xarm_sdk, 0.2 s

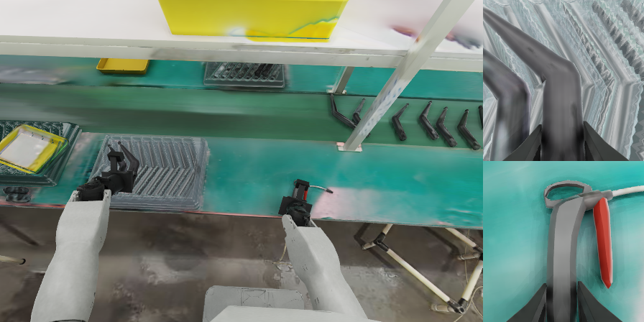R 468 -120 19, 55 -15 -82, -26 -97 0, 25. L 521 496 93, 67 -4 -74, -6 -100 0, 33. Base. Head 4 60. Camera 157 65 894, 48 2 -87, 5 -100 0
right.set_servo_cartesian([468.1, -120.2, 19.4, -179.7, -34.9, -15.3])
right.set_gripper_position(240)
left.set_servo_cartesian([521.5, 495.7, 93.0, 179.6, -42.0, -3.2])
left.set_gripper_position(312)
base.move(0.0, 0.0, 0.0)
head.move(3.6, 60.3)

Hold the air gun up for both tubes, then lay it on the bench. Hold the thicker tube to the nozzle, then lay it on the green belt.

right.set_servo_cartesian([466.5, -121.1, 46.9, -182.2, -35.8, -12.3])
right.set_gripper_position(0)
left.set_servo_cartesian([521.8, 485.6, 115.4, 179.3, -41.5, -3.5])
left.set_gripper_position(0)
base.move(-0.1, -0.3, 0.0)
